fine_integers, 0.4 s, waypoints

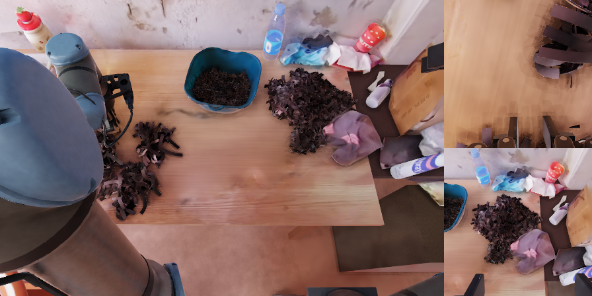R 373 -324 433, 51 1 -86, 1 -100 0, 88. L 510 326 20, 1 -1 -100, -95 -31 0, 28. Camera 86 13 753, 43 0 -90, 0 -100 0
37283,-32438,43294,-30277,-144,-8260,8759,51043,32620,2010,25436,-18412,135,2766

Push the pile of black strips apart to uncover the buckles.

37284,-32437,43298,-30276,-144,-8261,8760,49185,36493,1934,25432,-18379,82,2787
